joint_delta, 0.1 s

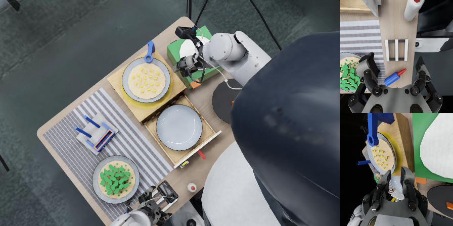R joints -78 -79 80 -104 -48 38 71, 431 -120 162, 40 43 -81, -32 -76 -56, 26. L joints 115 -26 -65 -118 90 -36 -18, 118 232 68, 0 -43 -90, -100 0 0, 101. Camera 176 135 1134, 15 -13 -98, -65 -76 0

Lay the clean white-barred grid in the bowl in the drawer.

R500500500500500500500501 L486481515520521496509501
